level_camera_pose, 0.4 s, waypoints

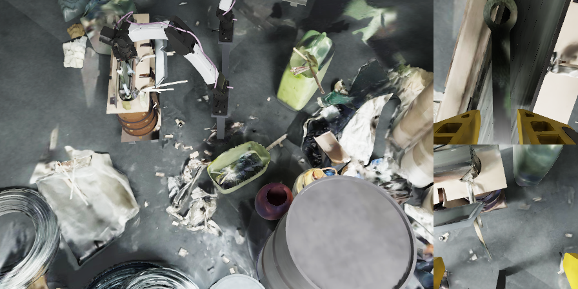R -224 1041 1457, -50 87 3, 9 1 100, 94. L -440 1242 1089, -24 91 34, 92 10 38, 30. Camera 1759, 0 89 45, 100 0 0
R444760614450587503509501600094 L390810522476591534592510538030

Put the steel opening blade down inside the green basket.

L393802531463590524590529533030
